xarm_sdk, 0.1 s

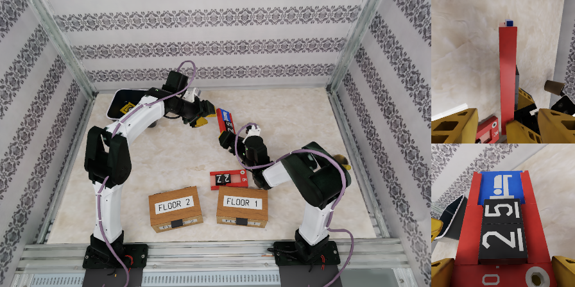R 397 -80 101, 85 45 -26, 17 -71 -68, 70. L 442 -2 158, 18 -72 -67, 3 -68 73, 44. Camera -167 -41 893, 56 2 -83, -1 -100 -3
right.set_servo_cartesian([396.6, -79.6, 101.1, -111.2, -43.0, -47.1])
right.set_gripper_position(639)
left.set_servo_cartesian([442.0, -2.5, 158.4, 132.7, -5.8, 8.6])
left.set_gripper_position(399)

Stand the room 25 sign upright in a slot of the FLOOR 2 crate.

right.set_servo_cartesian([396.6, -80.5, 103.0, -111.2, -43.3, -47.2])
right.set_gripper_position(537)
left.set_servo_cartesian([441.6, -2.3, 158.1, 132.8, -5.7, 8.6])
left.set_gripper_position(404)
